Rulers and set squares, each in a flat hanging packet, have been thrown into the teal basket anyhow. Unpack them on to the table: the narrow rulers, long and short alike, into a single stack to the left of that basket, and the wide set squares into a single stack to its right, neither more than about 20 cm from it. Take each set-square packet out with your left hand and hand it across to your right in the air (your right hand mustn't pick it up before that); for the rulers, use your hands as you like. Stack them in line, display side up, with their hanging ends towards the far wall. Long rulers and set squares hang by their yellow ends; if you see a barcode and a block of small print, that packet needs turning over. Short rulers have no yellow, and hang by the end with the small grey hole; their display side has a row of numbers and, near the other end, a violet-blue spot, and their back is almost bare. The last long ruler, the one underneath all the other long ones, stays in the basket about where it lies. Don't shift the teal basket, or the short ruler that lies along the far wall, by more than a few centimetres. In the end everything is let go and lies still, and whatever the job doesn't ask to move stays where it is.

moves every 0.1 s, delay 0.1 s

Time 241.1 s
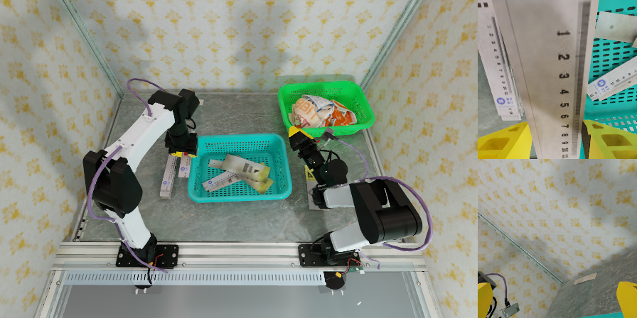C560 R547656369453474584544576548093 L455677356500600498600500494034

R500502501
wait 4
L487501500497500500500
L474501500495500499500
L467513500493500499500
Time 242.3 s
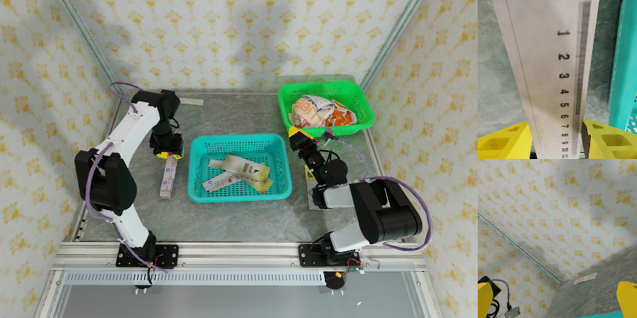C560 R547656369453474584544576548093 L441681355499600490600501497034

L485544507496503499500
L489544507496503499500
L492543506495503499500
L494539505496502499500
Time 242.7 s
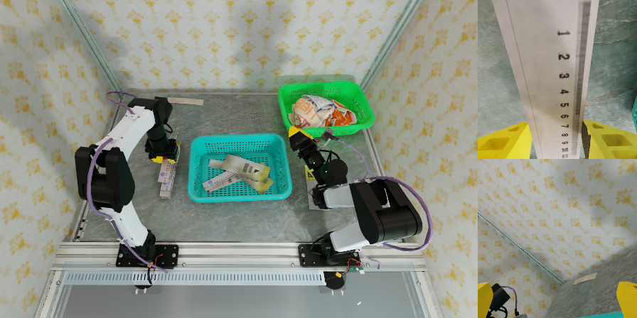C560 R547656369453474584544576548093 L435690356499599487600501496034

L496535504496501500500
L498532502496501500500
L499530501496501500500
L499528499496501500500
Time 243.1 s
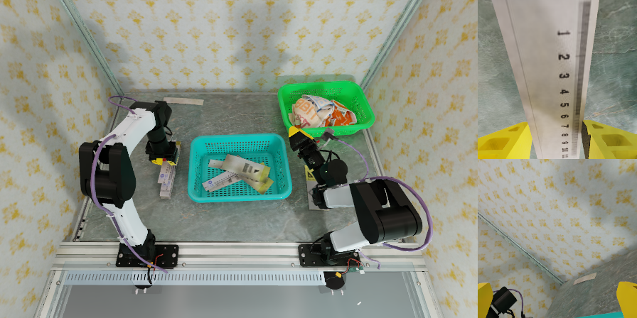C560 R547656369453474584544576548093 L434695357499599485600500495034

L500527499496500500500
L500527498496500500500
L500526498496500500500
L500526498496500500500
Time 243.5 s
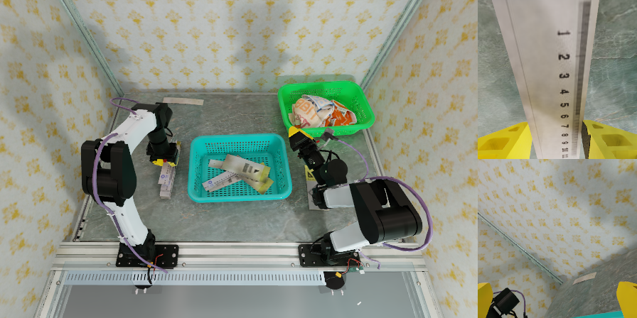C560 R547656369453474584544576548093 L433698357499599484600500495034

L500526498496500500500
L500524497496500500500
L500522497496500500500
L500520497496500500500
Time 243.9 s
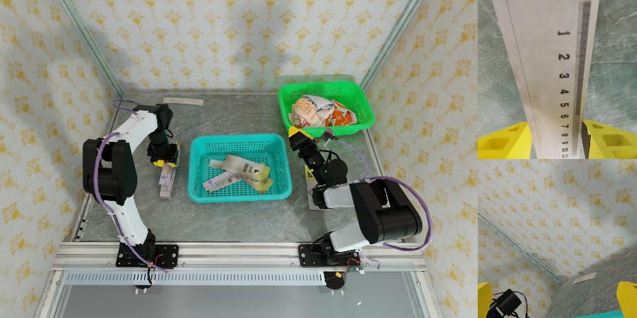C560 R547656369453474584544576548093 L433699357499599484600500495034

L500520497496500500500
L501520497496500500500
L501519497496500500500
L501516497497500500500
L501509498
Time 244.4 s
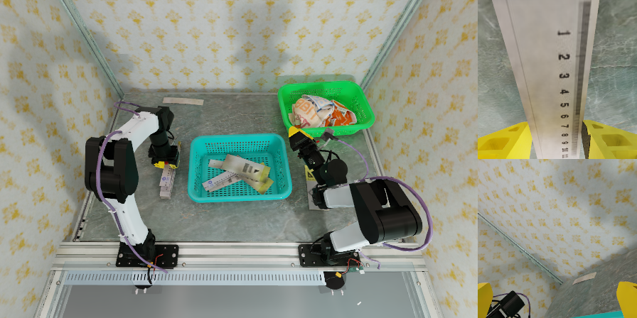C560 R547656369453474584544576548093 L433703357499598481600500495034

L501503500
hold
hold
hold
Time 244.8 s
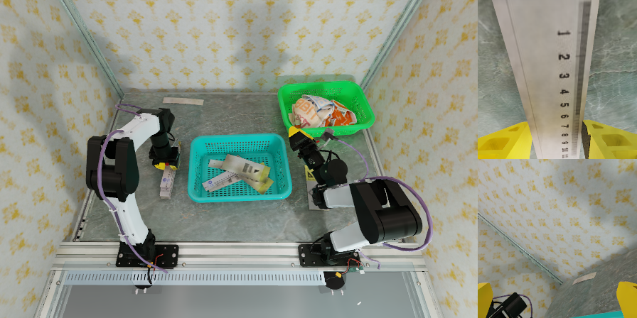C560 R547656369453474584544576548093 L433704357499598481600500495034

hold
L500500499500500500519
L500500499500500500519
L500500499500500500513
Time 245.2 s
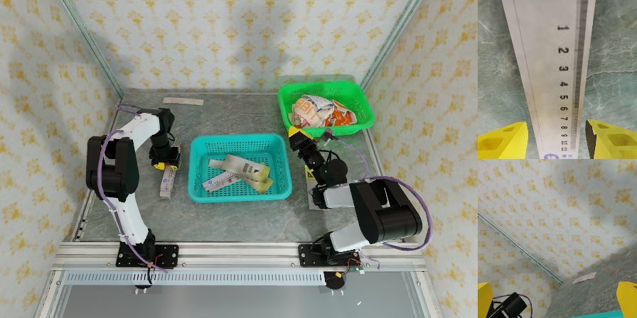C560 R547656369453474584544576548093 L433705357499598481600500495046

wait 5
L500495500500501500500
L500490500500502499500
L500484500501504499500
L500477500501506498500
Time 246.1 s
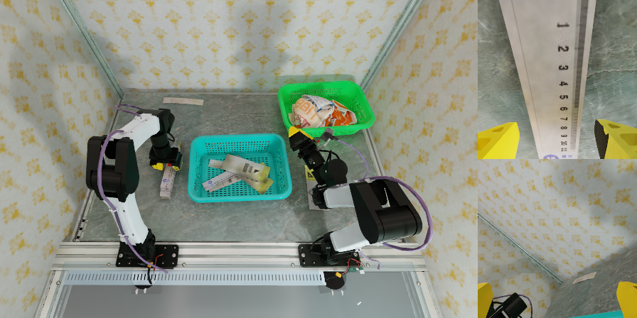C560 R547656369453474584544576547093 L433705356499598481600500494053

L501468500502508497540
L501459501503511496540
L503452499504516493522
L505447497505520491500
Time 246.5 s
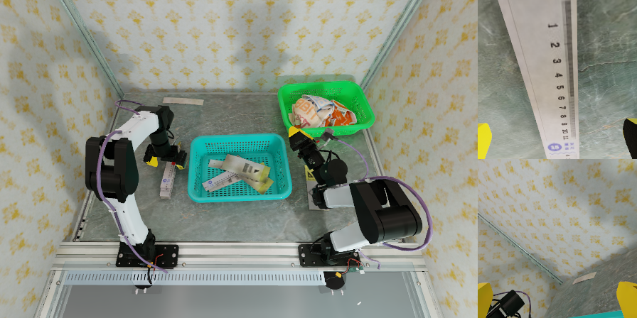C560 R547656369453474584544576547093 L433700358499598482599499486092

L509449495505524489500
L513452494505526488500
L518459493504527487500
L523463493504527487500
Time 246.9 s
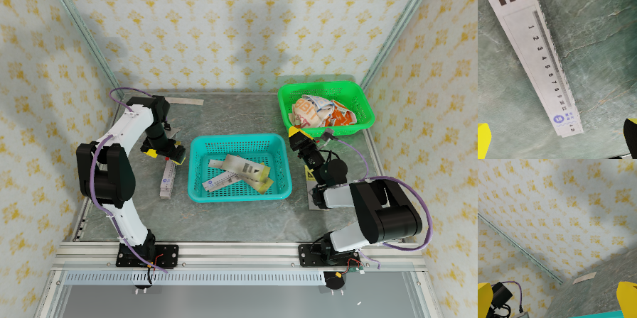C560 R547656369453474584544576547093 L435689359503599488593493464093

L530466493504528486500
L536468494505528486500
L544470494506529486500
L546472494506529486500
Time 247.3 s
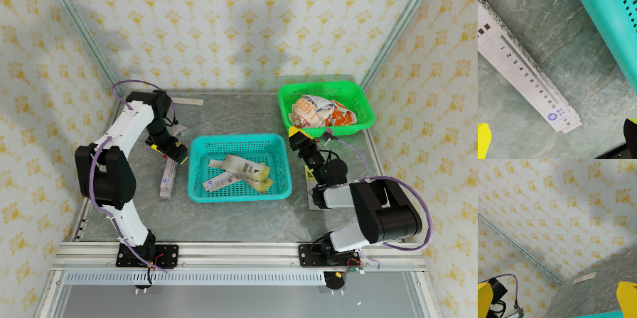C560 R547656369453474584544576548093 L442684359510599489580486442093

L548475494507528487500
L549478495507527487500
L551482495506527487500
L553483498507527487500
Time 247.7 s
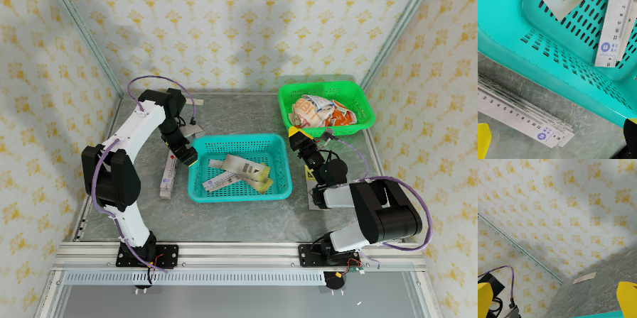C560 R547656369453474584544576548093 L455681358516598490560483422093

L553487501507527488500
L554493502507527488500
L554498503506528489500
L554500504506528489500
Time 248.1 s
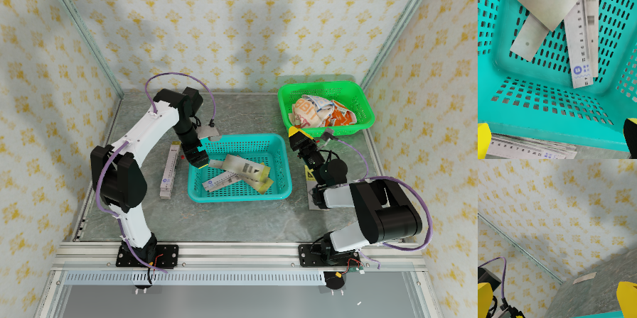C560 R547656369453474584544576548093 L468679357520597490535484408093

L554498506508528489500
L553497506508528489500
L551495505508528489500
L548494504508527490500
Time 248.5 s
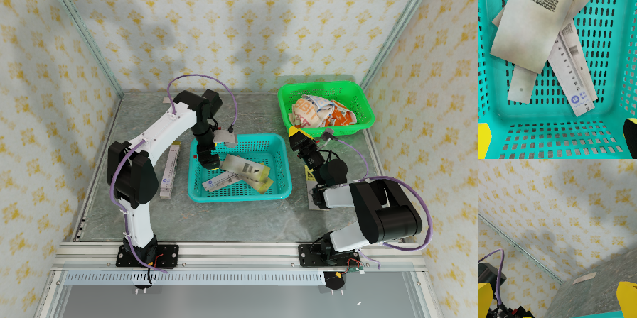C560 R547656369453474584544576548093 L482681357523597489508487401093

L537495503506520491500
L532493502505518492500
L529492502504516492500
L530491502503516492500
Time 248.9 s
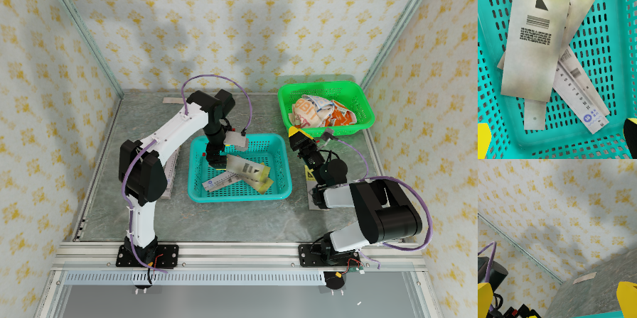C560 R547656369453474584544576548093 L491681358525596490488493401093

L527492498502515493500
L521494495500511494500
L517494493498510495500
L516493493498509495500
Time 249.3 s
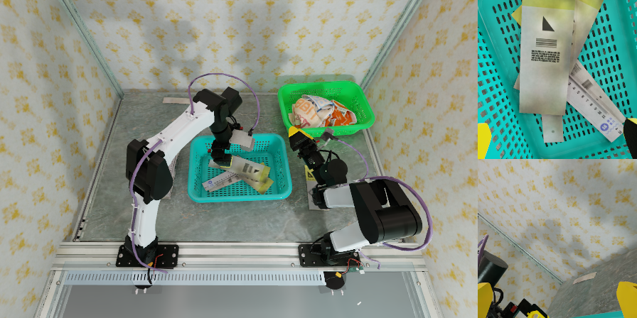C560 R547656369453474584544576548093 L496680359527596492476499403093

L517493494498509495500
L517493491498509496500
L517493491497509496500
L514494491497507496500
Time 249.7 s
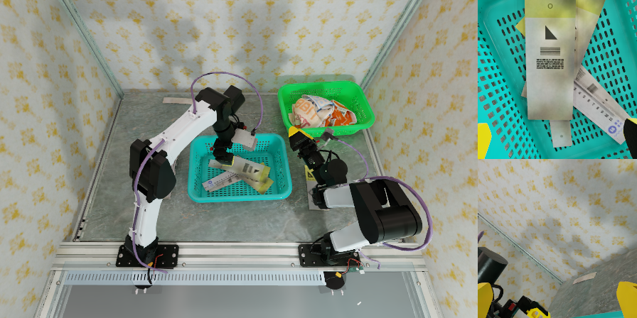C560 R547656369453474584544576548093 L499678360528596492470501405093

L510496491496505497500
L507497490496503497500
L507497491496503497500
L507497491496503497500
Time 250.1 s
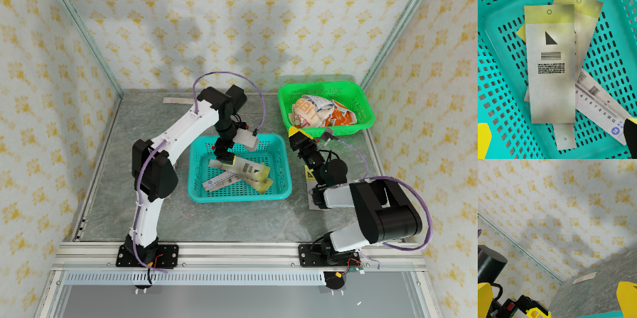C560 R547656369453474584544576548093 L500678360529595492467502406093

L508497491496502497500
L507497492496502498500
L505498495497501499500
L503499497
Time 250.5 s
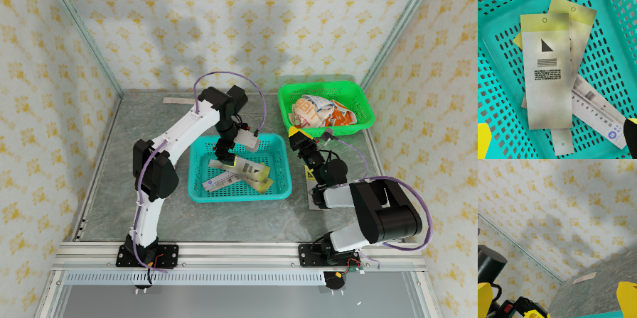C560 R547656369453474584544576548093 L502677358531595489465500406093

hold
hold
hold
hold
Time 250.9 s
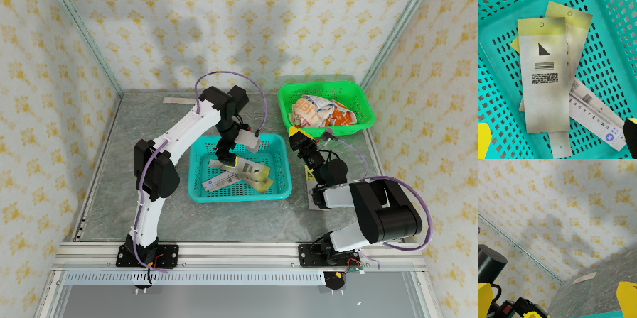C560 R547656369453474584544576548093 L502677358531594487465499407093

hold
L506513501502500502496
L513527500503500504500
L515533501503499505500
L519541504505498507500
L521543510507497507500
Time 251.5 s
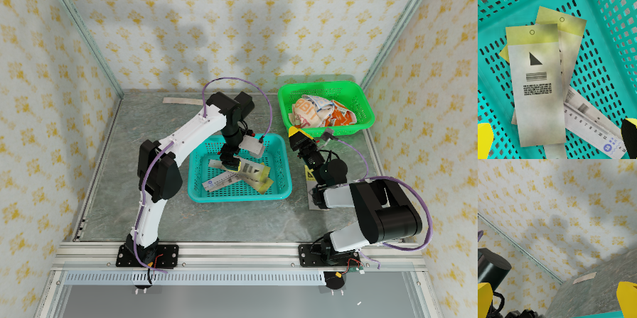C560 R547656369453474584544576548093 L506682354528595485462496408089

L523544512509496508500
L517533512508496506500
L513532512508496506500
L510528513508495505500
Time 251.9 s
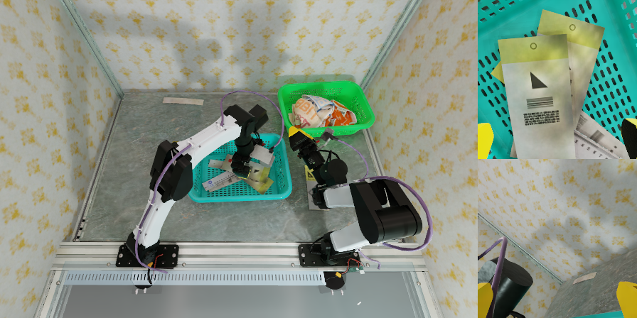C560 R547656369453474584544576548093 L513693354522597487461496408089

L510528513508495505500
L507524511507496504500
L504522511507497504500
L501520512506497503500
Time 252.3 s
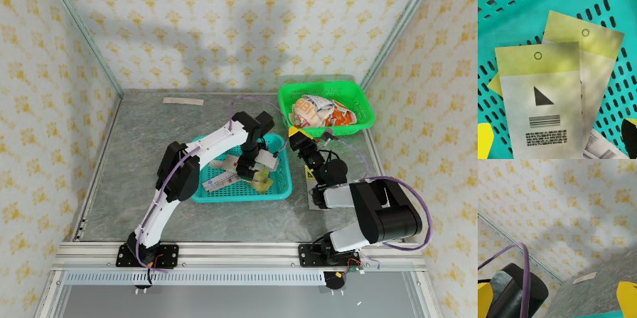C560 R547656369453474584544576548093 L516699354518598490463498407089

L499521511506497503500
L498521509505497503500
L498520508505497503500
L500518509505497502500
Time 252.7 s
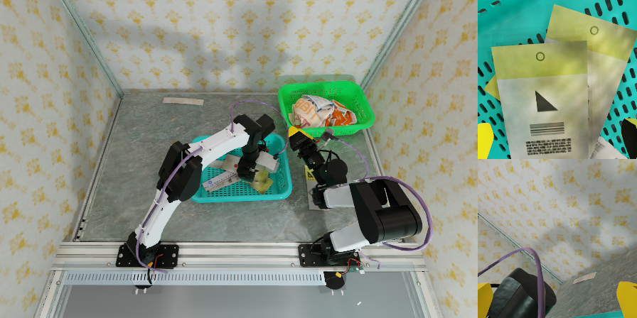C560 R547656369453474584544576548093 L516703354517598491463498407089

L500518509505498502500
L499518509504498502500
L498518508504498502500
L498515508504498502500
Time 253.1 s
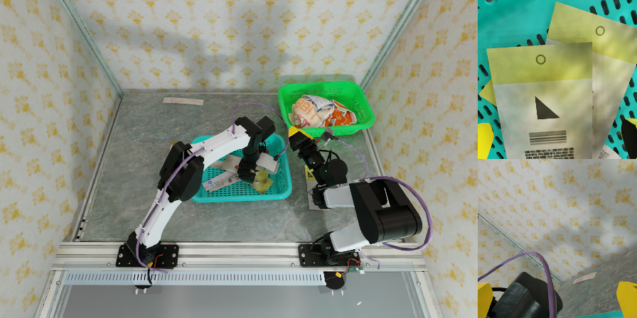C560 R547656369453474584544576548093 L517705355517598492464498407089

L497512508504498502500
L498510508504498502500
L498510508504498502500
L497510508504498502500
L498509508504498502500
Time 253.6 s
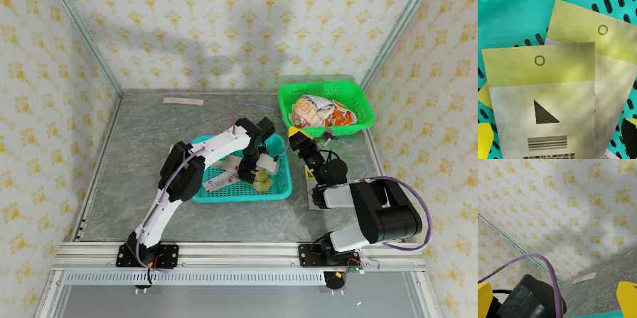C560 R547656369453474584544576548093 L517707355516598492464498407089

L498508506504498501500
L498505505503498501500
L499502503
L501497503
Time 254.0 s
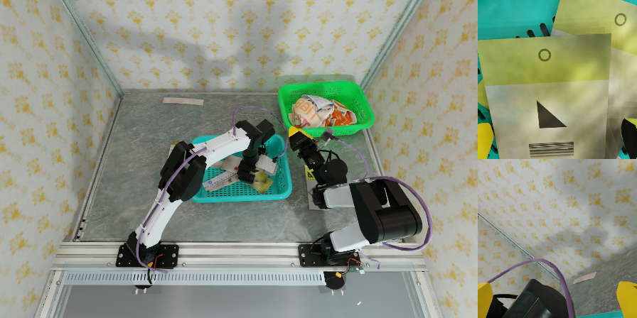C560 R547656369453474584544576548093 L516710356515599495465500406089

L501497501
L501497500
L501497500
L500497500
L500497500
L500497499
L501497499
L501497500
L501496500
L501495500
L501495500
L501495500
L501495501500500499479
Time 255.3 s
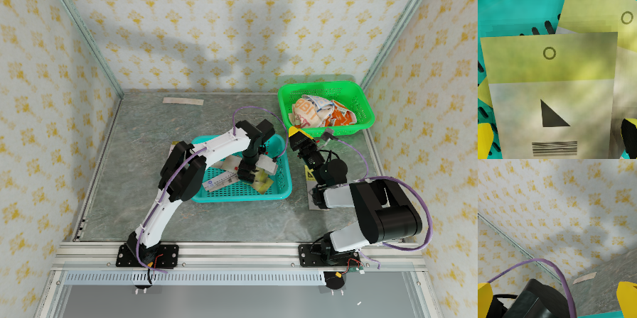C560 R547656369453474584544576548093 L516710357515599496466501406089

L501495501500500499479
L501495501500500499488
L501495500500500499495
L501495500500501499495
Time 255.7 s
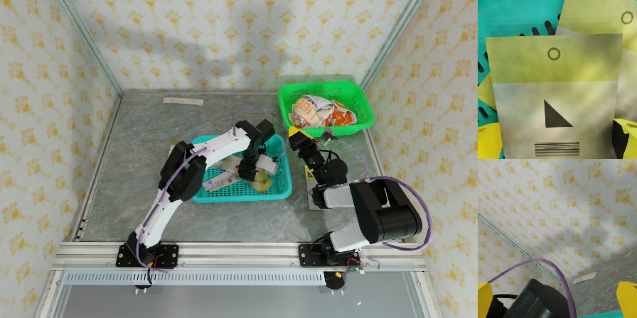C560 R547656369453474584544576548093 L516710357515599496466501406074

L501495500500501499495
L501495501500500499505
L501496500
L500497499
L500498499
L499494498
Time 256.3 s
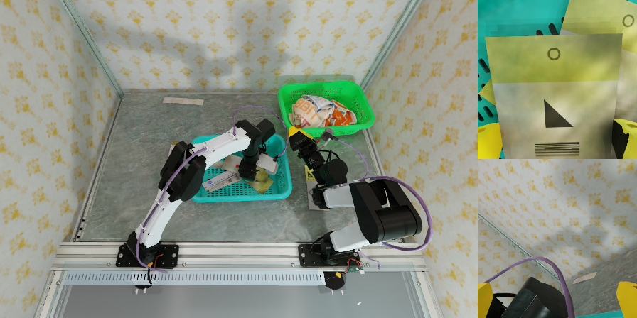C560 R547656369453474584544576548093 L517709357515599496466502406074

L499491498499500498500
R491500494500495500500 L496480495499501492500
R482500488499491500500 L494468492500502485500
R471501480497485500500 L492462490501504479500
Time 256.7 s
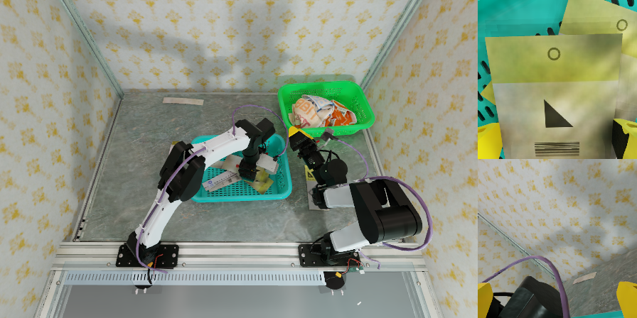C560 R547656369452474584543576548093 L516707355517598495465501406074

R462501472496479499500 L494462495503505475500
R468501474497482499500 L499475502503504478500
R469505470496481499500 L500482500502505478500
R468511466494480499500 L499485497502505477500
